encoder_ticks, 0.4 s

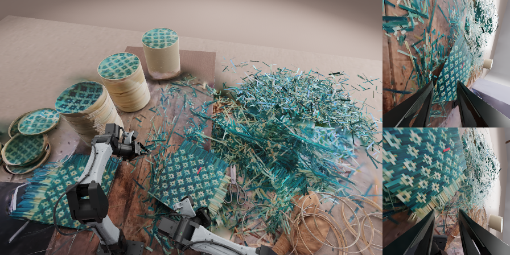R joints 73 70 55 -82 43 37, 157 -113 231, 63 -28 -72, 40 -68 61, 43. L joints 11 105 89 -63 43 -6, 391 187 237, 26 -65 -71, 11 -71 69, 44. Camera -28 -87 1111, 56 6 -82, 11 -99 0
2879,2840,2671,1119,2541,2470,43,2171,3240,3058,1330,2541,1977,44

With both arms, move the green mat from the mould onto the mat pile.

3039,2916,2605,1119,2665,2606,42,2145,3351,3042,1485,2711,1864,43
